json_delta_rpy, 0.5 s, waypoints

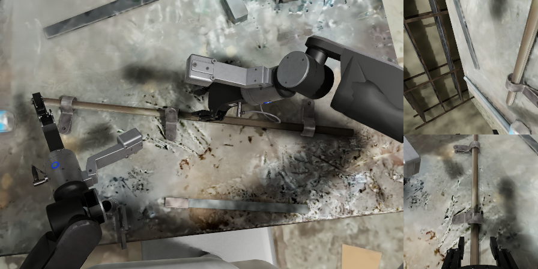R 398 -32 119, 14 66 -74, 98 -22 -1, 40. L 410 285 155, 85 39 -35, -44 15 -89, 51. Camera 139 -37 873, 24 1 -97, -10 -99 -4

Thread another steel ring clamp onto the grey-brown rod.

{"right": {"position": {"x": -0.2, "y": -4.6, "z": 12.6}, "rotation": {"roll": 0.0, "pitch": -0.2, "yaw": 0.0}, "grip": 0.57}, "left": {"position": {"x": 0.2, "y": 0.0, "z": 1.3}, "rotation": {"roll": 0.0, "pitch": -0.1, "yaw": 0.0}, "grip": 0.73}}
